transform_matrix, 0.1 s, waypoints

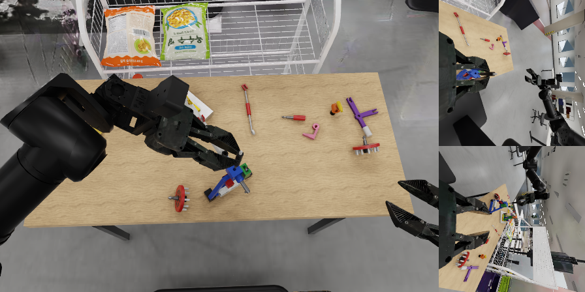R 303 -332 231, 64 73 -22, 75 -66 0, 46. L 378 -27 259, -19 -81 -56, -97 25 -3, 11. Camera 157 10 846, 38 -2 -92, -3 -100 0
right matrix: 0.142 0.751 0.644 0.303 0.169 -0.660 0.732 -0.332 0.975 0.005 -0.221 0.231; gripper: 0.046
left matrix: -0.162 -0.968 -0.191 0.378 -0.533 0.249 -0.808 -0.027 0.830 -0.029 -0.557 0.259; gripper: 0.011

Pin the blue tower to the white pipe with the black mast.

right matrix: 0.143 0.751 0.644 0.303 0.169 -0.660 0.732 -0.332 0.975 0.004 -0.222 0.231
left matrix: -0.164 -0.968 -0.192 0.379 -0.520 0.250 -0.817 -0.027 0.838 -0.034 -0.544 0.250; gripper: 0.000
